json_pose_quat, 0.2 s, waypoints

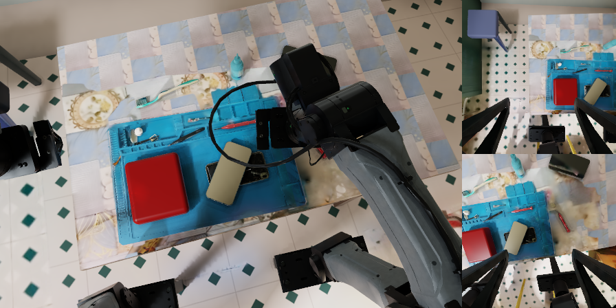R 253 -175 217, 32 -3 -95, -15 -99 -2, 98. L 280 265 302, 44 0 -90, 2 -100 1, 98. Camera 48 -16 798, 30 -6 -95, -21 -98 0
{"right": {"position": [0.253, -0.175, 0.217], "rotation": [0.000, 0.983, -0.076, 0.164], "gripper": 0.098}, "left": {"position": [0.280, 0.265, 0.302], "rotation": [0.001, 0.974, 0.009, 0.227], "gripper": 0.098}}

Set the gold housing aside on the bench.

{"right": {"position": [0.252, -0.159, 0.199], "rotation": [0.009, 0.978, -0.134, 0.161]}}
